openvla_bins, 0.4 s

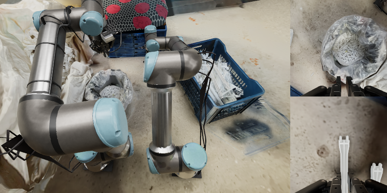R 55 -215 1224, 8 66 74, 92 -34 21, 15. L -207 -226 840, -2 50 86, -79 52 -32, 14. Camera 953, 0 -52 -85

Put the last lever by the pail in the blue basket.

127 123 106 128 129 131 0 128 128 128 128 128 128 41
